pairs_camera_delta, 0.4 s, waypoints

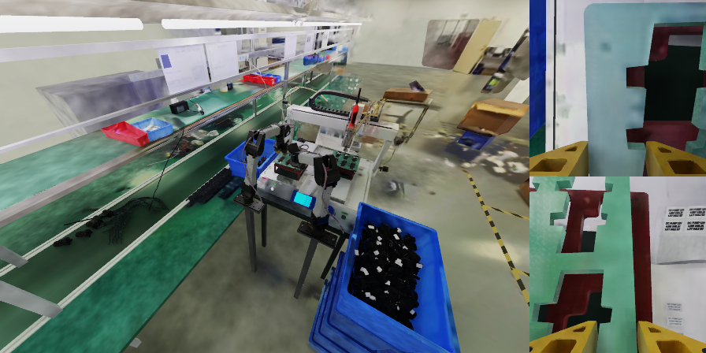R 244 -85 1243, 35 7 93, 89 28 -36, 22. L 125 -176 1347, 15 53 84, 89 29 -34, 30. Camera 1052, 0 -77 -64

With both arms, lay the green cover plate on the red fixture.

R: position x=+3 y=+25 z=+16 rotation rx=-2.2 ry=+0.2 rz=+1.4 grip=-13 | L: position x=+5 y=+24 z=+21 rotation rx=-1.7 ry=-0.1 rz=+1.1 grip=-13
